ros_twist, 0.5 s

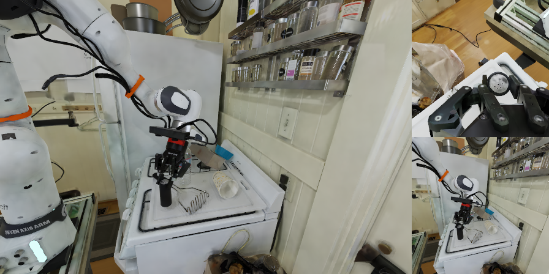R 358 -77 177, -44 -34 -83, -61 79 0, 38. Camera 260 -544 507, 45 84 -32, 89 -46 5

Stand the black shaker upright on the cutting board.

twist: {linear: {x: 0.001, y: -0.001, z: -0.002}, angular: {x: 0.00, y: 0.00, z: 0.00}}
gripper: {position: 0.000}
